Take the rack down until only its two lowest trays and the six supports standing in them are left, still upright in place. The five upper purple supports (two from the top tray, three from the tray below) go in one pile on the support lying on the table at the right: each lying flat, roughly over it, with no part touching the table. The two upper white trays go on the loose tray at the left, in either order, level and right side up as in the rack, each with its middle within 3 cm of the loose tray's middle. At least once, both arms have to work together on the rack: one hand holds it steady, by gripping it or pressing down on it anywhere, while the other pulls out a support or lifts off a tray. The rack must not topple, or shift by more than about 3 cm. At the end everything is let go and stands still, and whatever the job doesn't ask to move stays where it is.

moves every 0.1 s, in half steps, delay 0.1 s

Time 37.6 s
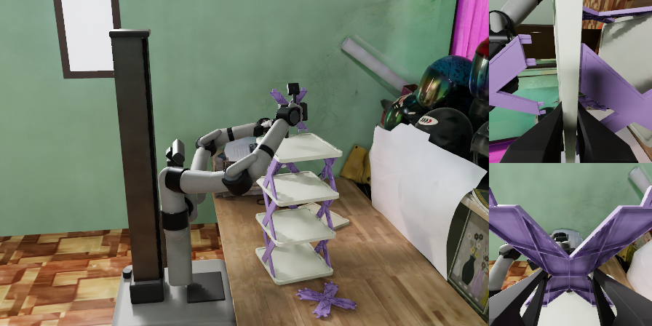C520 R546605695491517598600497509057e494636593 L544637704531518406495598517015e457661756

R545496363496542499490
R549494363498542500490
R553496366498540500490
R554496368496540499490
R558496369496538501490
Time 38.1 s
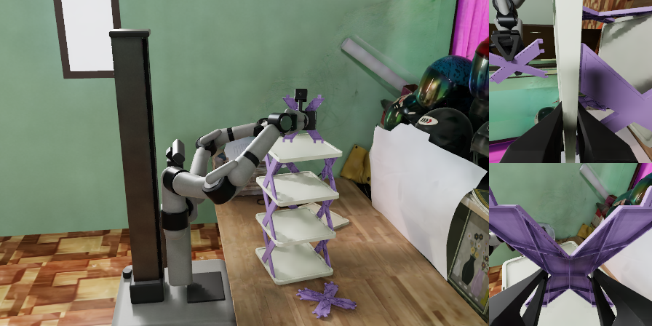C520 R557605662526521594597496475057e481635575 L544637704531518406495598517015e457661756

R560496371498538502490
R562498369498538502490
R560500371496538501490
R560520375491538505490
R557540381489536509490
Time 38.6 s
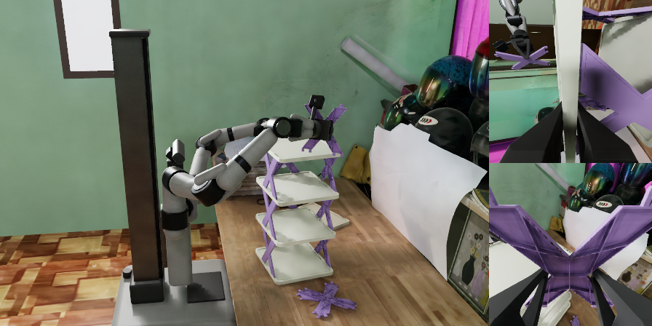C520 R572606631553525581584496446057e474634570 L544637704530518406495598517015e457661756

R546572403482530514490 L500498500496500499490
R537604422475528521490 L500496500494500499490
R520624456472518524490 L500498500490500499490
R509632479472510524490 L500498500488500498490
R503638492472508524490 L500500498488500498490
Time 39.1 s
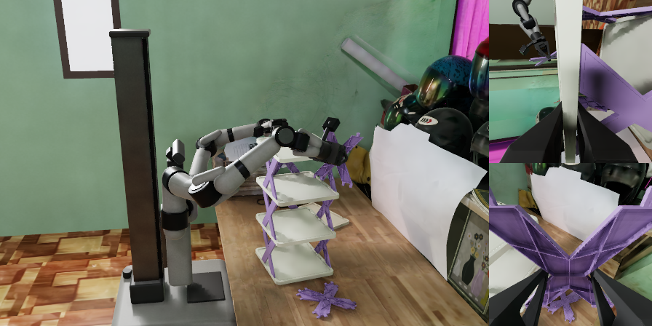C520 R580628613564547561571495430057e473635569 L544637704530515406495599514015e457662756

R501638492472508524490 L500498498490500499490
R499636496472506526490 L500498498490500499490e495496503
R500636498472506526490 L500498498488500498490e495496503
R499636506472504524490 L500498500494500499490
R499638508472504526490
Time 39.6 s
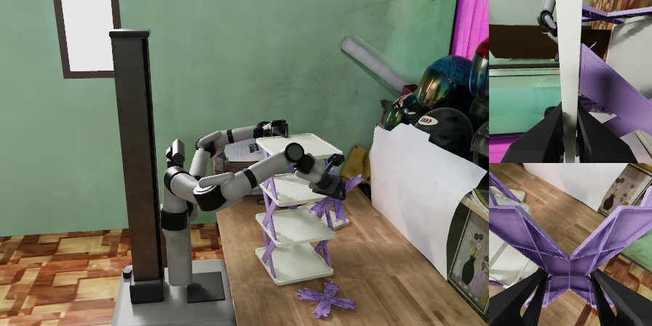C520 R580662611553574542568492427057e477639569 L544636703530507405498600507014e457663757

R499638504472504526490 L502494500
R499636506472504526490 L502490500
R497638504472504526490 L502486502
R497638504472504526490 L500482502
R497638506472504526490 L500480500
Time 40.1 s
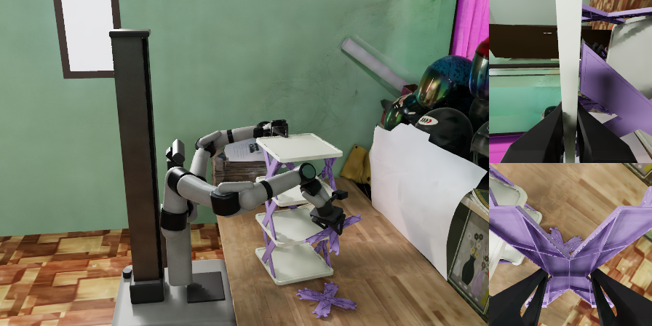C520 R580697612535592519567490427056e488647576 L544636703530507405497600506014e456663757

R497640506472504526490 L500478500
R495640507472504526490 L498476500
R493640509474504527490 L500474500
R492640511479502523490e546550577 L500472502
R492638513483502520490e540554576 L500470502
